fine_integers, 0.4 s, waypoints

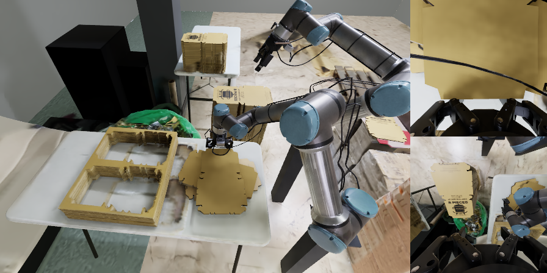R 368 -328 429, 47 -1 -88, -1 100 -1, 88. L 522 -113 3, 0 0 -100, 100 7 0, 87. Camera 519 698 948, 7 -70 -71, -100 -10 0
36751,-32816,42932,-106,26473,-114,8752,52213,-11269,313,-21415,-22963,73,8737

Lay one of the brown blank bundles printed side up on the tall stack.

36751,-32816,42935,-106,26472,-114,8753,51517,-4304,313,-21349,-23000,37,8737
